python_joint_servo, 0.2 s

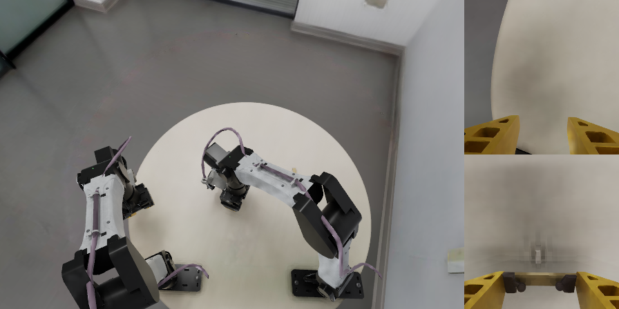R joints 48 114 82 -60 1 -21, 241 37 42, -1 -3 -100, 93 -36 0, 50. L joints 27 76 51 -66 0 -3, 178 323 85, -1 -1 -100, 51 -86 0, 34. Camera -22 43 835, 46 2 -89, 4 -100 0
right.servo_j([0.836, 1.991, 1.434, -1.050, 0.016, -0.365])
right.gripper.move(0.050)
left.servo_j([0.477, 1.330, 0.893, -1.152, 0.007, -0.061])
left.gripper.move(0.034)

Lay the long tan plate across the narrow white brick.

right.servo_j([0.834, 1.999, 1.437, -1.040, 0.016, -0.361])
right.gripper.move(0.045)
